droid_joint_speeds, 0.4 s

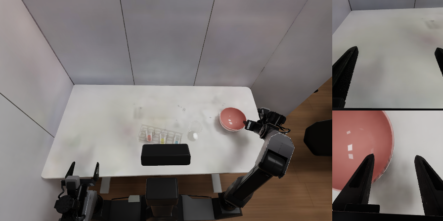R joints -32 100 -52 1 23 -9, 353 -477 96, 69 1 -73, -18 -97 -19, 49. L joints -1 2 -1 -1 1 3, 126 332 146, 100 -1 -5, -1 -100 -4, 98. Camera -111 6 965, 53 -3 -84, -2 -100 3

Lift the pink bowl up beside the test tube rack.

[0.14, 0.29, -0.03, -0.30, -0.10, 0.09, 0.56, 0.00, 0.00, 0.00, 0.00, 0.00, 0.00, 0.00]
